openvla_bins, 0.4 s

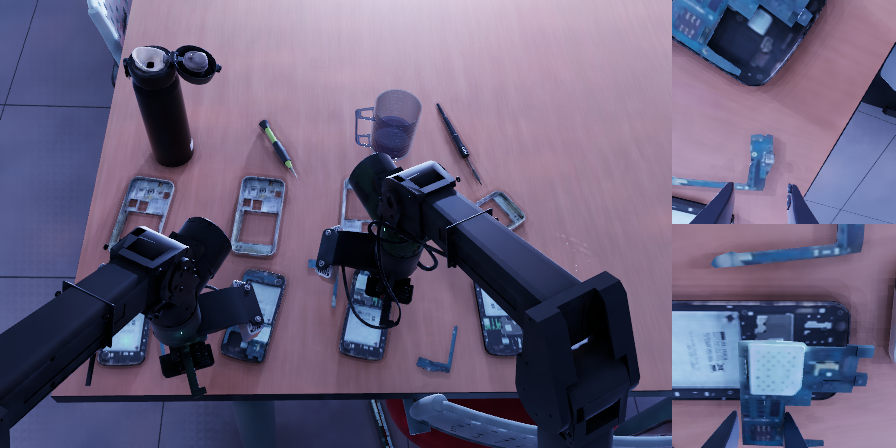R 72 91 910, -6 51 86, 21 -84 51, 20. L -195 168 842, -7 53 84, 34 81 -48, 27. Camera 868, 6 -51 -86

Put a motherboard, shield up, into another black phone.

127 133 136 129 125 124 42 129 128 129 127 128 126 79
